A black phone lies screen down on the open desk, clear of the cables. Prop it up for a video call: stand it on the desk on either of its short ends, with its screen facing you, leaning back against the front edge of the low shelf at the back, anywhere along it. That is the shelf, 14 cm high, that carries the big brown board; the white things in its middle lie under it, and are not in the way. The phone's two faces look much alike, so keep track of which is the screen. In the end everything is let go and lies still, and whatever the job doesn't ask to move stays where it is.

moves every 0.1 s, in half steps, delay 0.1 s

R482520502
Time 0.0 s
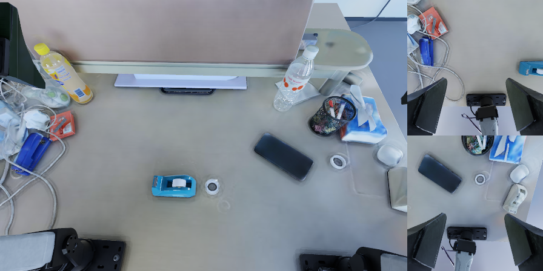C561 R595567300501590544600501494087 L419564314504588547600500491087

R464540503498496499500
R434574504494484498500
R415588508498474495500
R415594509499460491500
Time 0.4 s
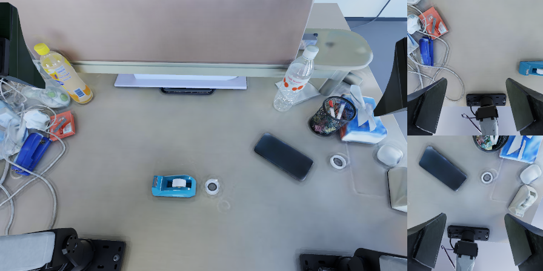C561 R583582299495594535600502509087 L419564314504588547600500491087

R423592515497452490500
R441584520498446488500
R449580521496440488500
R457584517492436488500
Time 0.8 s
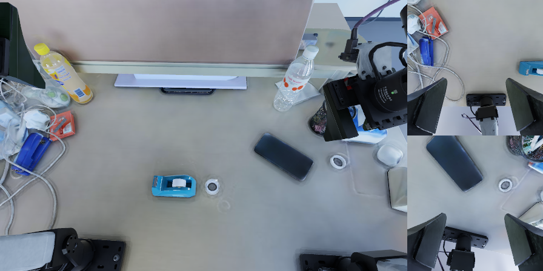C561 R571596300490595528593499536087 L419564314504588547600500491087

R457592515487432489500
R461600511485430488500
R462604509485428490500
R468606505488438493500
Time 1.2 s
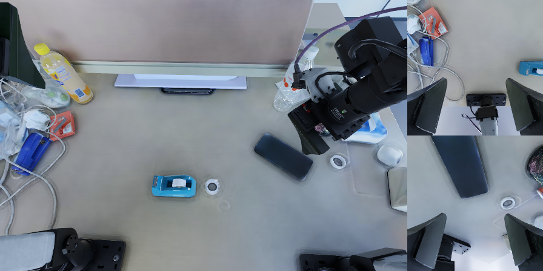C561 R566610301489598517579498561087 L419564314504588547600500491087

R473606504489448496500
R480588503494464500500
R483570504499478502500
R488540502500486504500
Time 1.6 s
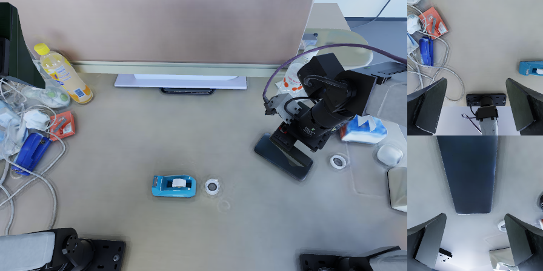C561 R564626302490599510566499575087 L419564314504588547600500491087

R489520500500492504500
R490508498499494504500
R492508493495494502500
R492508486492494503500
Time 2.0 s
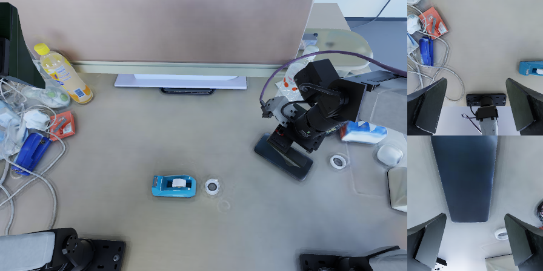C561 R563627304489598514564497576087 L419564314504588547600500491087

R493508484492494503500
R493508484492496503500
R493508484492496503500
R494508483492496503500
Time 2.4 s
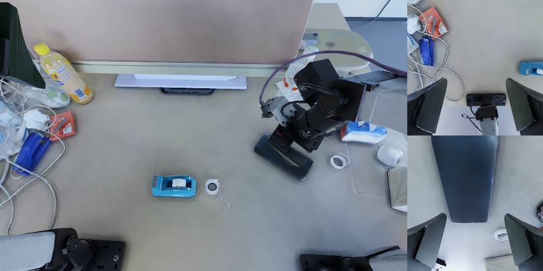C561 R563627304489598513564497577087 L419564314504588547600500491087

R494508483493496502500
R494508483491496501500
R496506483491496501500
R496506483491496501500
R495506485493496502500
R495506485493496502500
R495506485493496502500
R495506485493496502500
R495506485493496502500
R495506485493496502500
R495506485493498502500
R497506486493498502500
R498506488493498502500
R498504488493498502500
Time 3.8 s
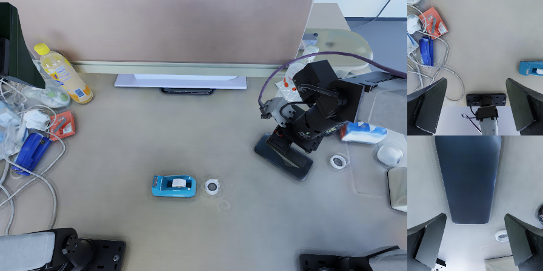C561 R563628303488598512563498578087 L419564314504588547600500491087

R500504489
R500502489
R502500490
R502500490
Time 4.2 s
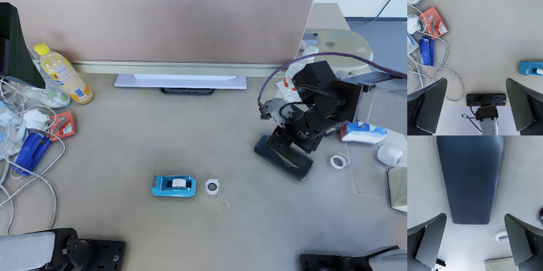C561 R562628303487598512562499578087 L419564314504588547600500491087

R504512484496502500500
R504522478
R504530478
R502526490
R499514502
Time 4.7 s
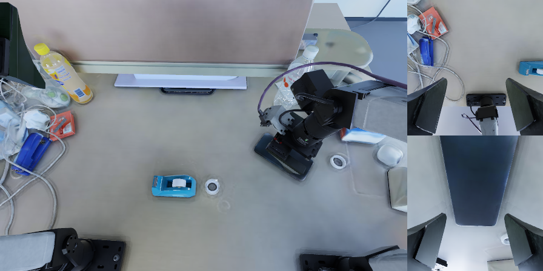C561 R563632299488599508562501578087 L419564314504588547600500491087

R498506506
R498502506
R499500502
hold
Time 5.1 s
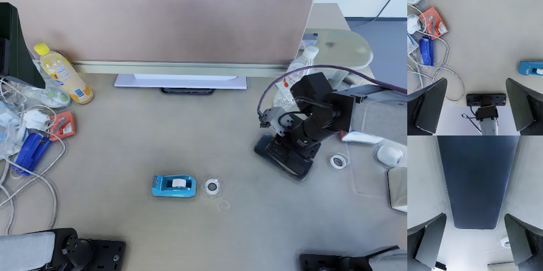C561 R563633300488599510562500578087 L419564314504588547600500491087

hold
R501506498
R501512498
R501516498
R500518500
R499518502
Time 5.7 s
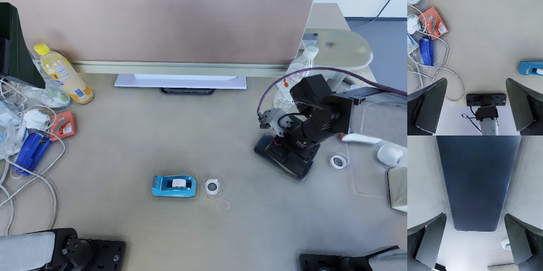C561 R563635300488599510562500578087 L419564314504588547600500491087

R499518502
R500518500
R500518500
R500518500
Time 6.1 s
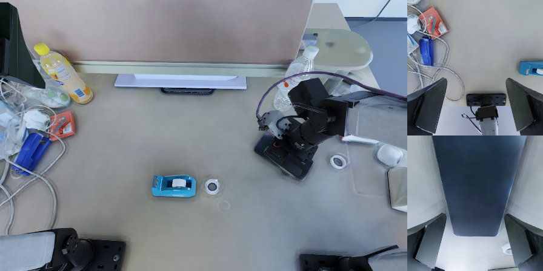C561 R563638300488599510562500578087 L419564314504588547600500491087

R499518502
R500500500500500500500
R500500500
R500498500
R499496502
R499494502
R499492502
R499490502
R500488500
R500490500
R500490500502500501465
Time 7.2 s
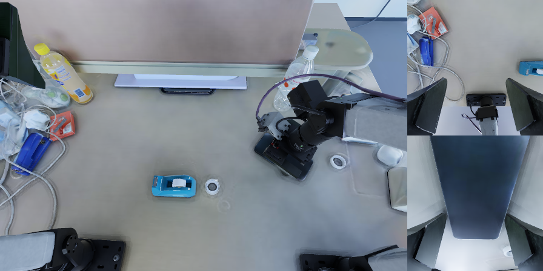C561 R563638300488599510562500578082 L419564314504588547600500491087

R500490500502500501465
R500490500502500501476
R500490500502500501476
R500490500502500501476
R497474501 L526508499501502498500
R496456500 L550518498
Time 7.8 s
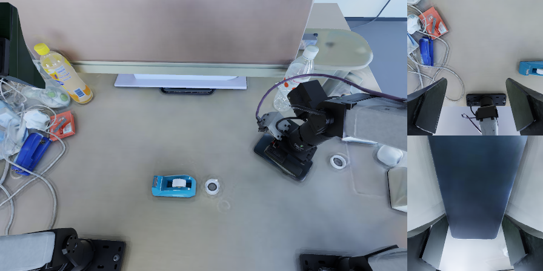C561 R563638300488599510562500578077 L419565314505588547600500491087

R485432505507500509490 L598532496511514489500
R474410516517500517490 L629534495520522482500
R457398528529500531490 L636524498533534470500
R445396530534500539490 L632512509543540461500
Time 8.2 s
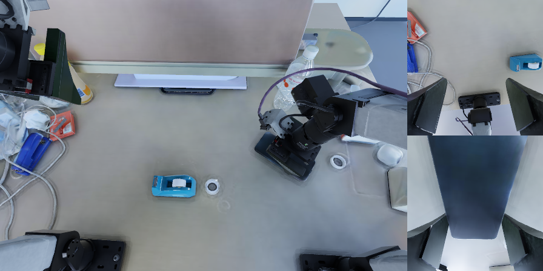C561 R561630300482597514562500579077 L437574310516588545597494476087

R432400531537496547490 L622504518546546454500
R422404534539492554490 L620498522546552449500
R411408536542484562490 L618488523548560448500
R403412539546478568490 L614484521550566449500
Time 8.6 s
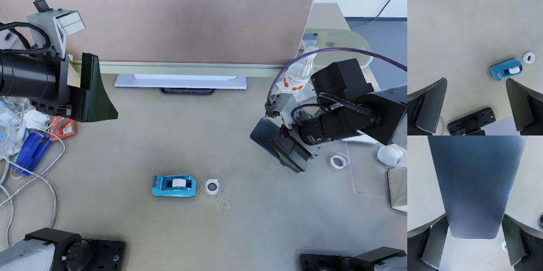C561 R551617301458586529557500582077 L454581310547572551585478452087

R394414540546470574490 L612478516552570450500
R386406545548464579490 L610472511555572448500
R381398550551460584490 L607468506555572448500
R380392549552458587490 L603464502557574447500
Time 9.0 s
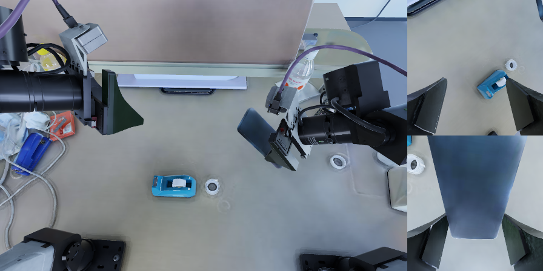C561 R537611304428563531543505590077 L467585311575551543562471427087

R380386543547458587490 L600458498557574447500
R380386539543456588490 L597460495557574447500
R383392529538456584490 L598466491555574448500
R386396517535456580490 L598470487555574448500
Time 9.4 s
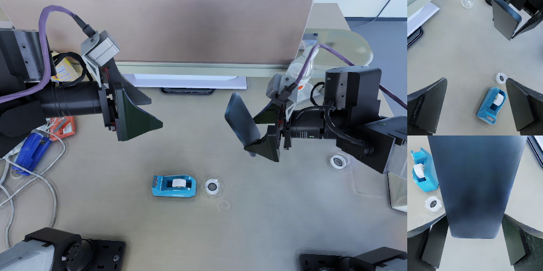C561 R524604308409532526530507595077 L479585311592527527534475409087

R401396506533460569490 L592464485551568451500
R414394501532466562490 L585460482547560456500
R433404495530472550490 L573454479539546466500
R448418490527478541490 L564458478532534474500
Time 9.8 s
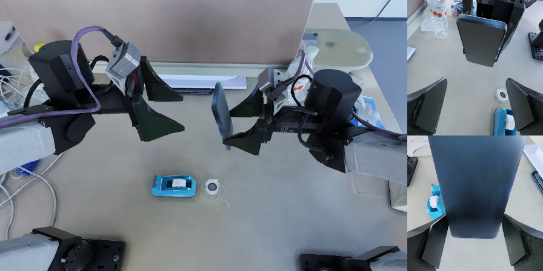C561 R510598309401505513513508599077 L494585311600504501501489401087

R471430493523486528490 L540464481524522482500
R486444497521494519490 L520474487515514489500
R496454500518498514490 L506480491509508493500
R497466503515500510490 L503488493506506496500
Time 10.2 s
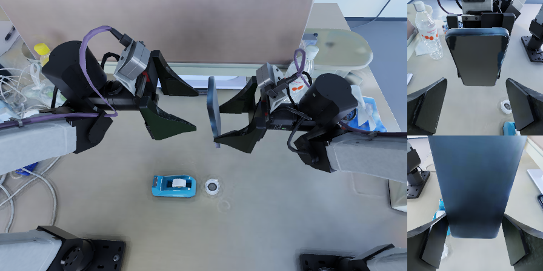C561 R507593308400497509509504600077 L497582309600498495495497400087

R497472503513500510490 L503494493
R497476503512500507490 L502496494
R497478503510500506490 L502498494
R498480506510502506490 L503500493
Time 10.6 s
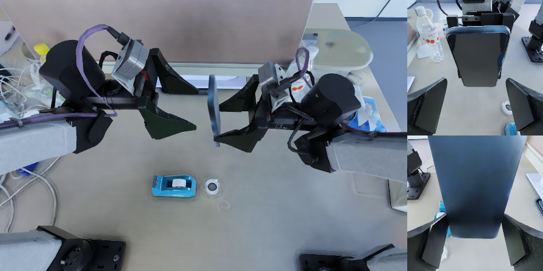C561 R507592308400496508508503600077 L497581309600498495495498400087

R498480506510502506490 L502500494
R498480506510502506490 L502500494
R498480506510502506490 L502500494
R498480506510502506490 L502500494
R498480506510502506490 L502500494
R498480506509502506490 L504500495
R499484504507500505490 L503502497
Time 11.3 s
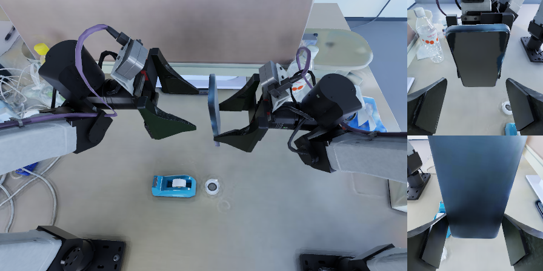C561 R507591308400495508508501600077 L497581309600497494494498400087

R499490504 L503500497
R499492504
R499494504
R499494504
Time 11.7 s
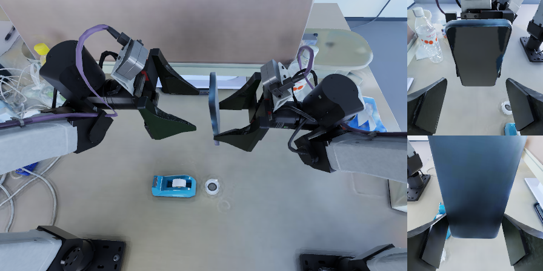C561 R507590308400494508508500600077 L497581309600497493493498400087

R499494504
R499496504
R499496504
R499496504
R499496504
R499496504
R499496504 L513500501
R499496504 L525498501
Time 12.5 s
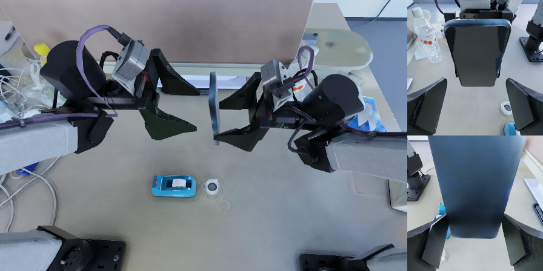C561 R507590308400493508508500600077 L499581308600498492492498400087

R499496504 L532498502
R499496504 L533494509
R499496504 L521488517503492499500
R499494502 L511488521503490499500
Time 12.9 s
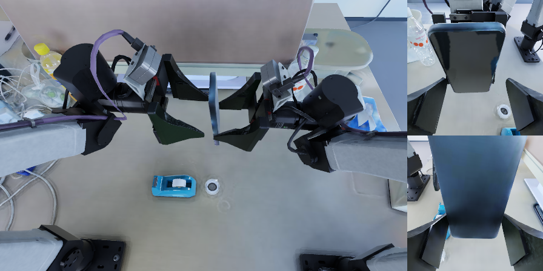C561 R507590308400493507508500600077 L503582306599498488488497401087

R499494502 L505490521503490499500
R499494502 L503492520503492499500
R499494502 L502490518503492499500
R499494502 L502490518503492499500
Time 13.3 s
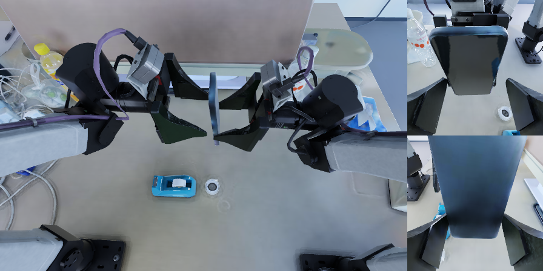C561 R507590308400493507507500600077 L503582306599498489489497401087

R499494502 L502490518503492499500
R499494502 L502490518503492499500
R499494502 L502490518503492499500
R499494504 L502490518503492499500
R499496502 L502490518503492499500
R499496502 L500490515503494499500
L500494511
R499496502 L500498506
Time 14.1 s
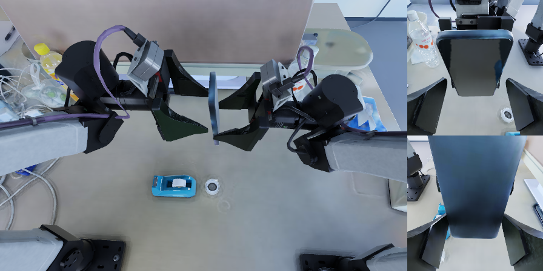C561 R507590308400493507507499600077 L503581308600497492492498400087

R499496502 L499502504
R499496502
R501496503
R501496503
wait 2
L506500500
L515498500
L522496500
L527496498
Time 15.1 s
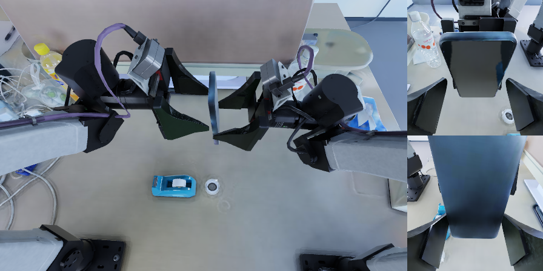C561 R507590308400493507507499600077 L505580308600497492492498400087

L527498498
L527500498
L515500500
L506502500
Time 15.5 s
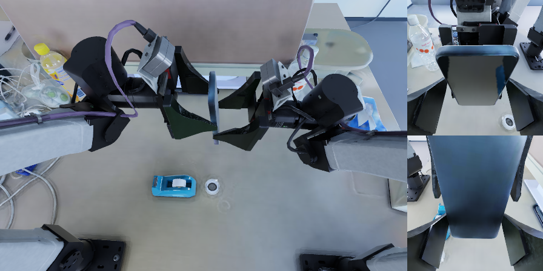C561 R507590308400493507507499600077 L508580308600497492492497400087

L501502503501500503465
L502502501502500501465
L501502503502500501476
L499502502502498501476
